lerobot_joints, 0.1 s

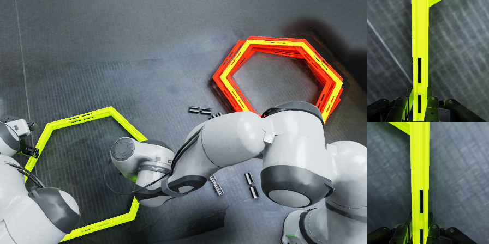R joints 35 35 13 -108 -13 141 95, 430 152 27, 1 -3 -100, -64 -77 2, 25. L joints 16 54 1 -72 -4 127 58, 726 522 30, 3 -4 -100, -63 -77 2, 24. Camera 123 123 1029, 42 -20 -89, -44 -90 0
{"right_j1.pos": 35.3, "right_j2.pos": 35.1, "right_j3.pos": 12.8, "right_j4.pos": -107.9, "right_j5.pos": -13.4, "right_j6.pos": 141.0, "right_j7.pos": 95.1, "right_grip.pos": 28, "left_j1.pos": 16.3, "left_j2.pos": 54.3, "left_j3.pos": 1.0, "left_j4.pos": -71.7, "left_j5.pos": -4.4, "left_j6.pos": 126.5, "left_j7.pos": 57.8, "left_grip.pos": 27}

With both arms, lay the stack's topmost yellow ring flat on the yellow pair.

{"right_j1.pos": 35.2, "right_j2.pos": 36.6, "right_j3.pos": 12.6, "right_j4.pos": -107.2, "right_j5.pos": -13.7, "right_j6.pos": 142.7, "right_j7.pos": 94.8, "right_grip.pos": 0, "left_j1.pos": 16.2, "left_j2.pos": 55.2, "left_j3.pos": 1.1, "left_j4.pos": -71.4, "left_j5.pos": -4.2, "left_j6.pos": 127.0, "left_j7.pos": 57.9, "left_grip.pos": 0}
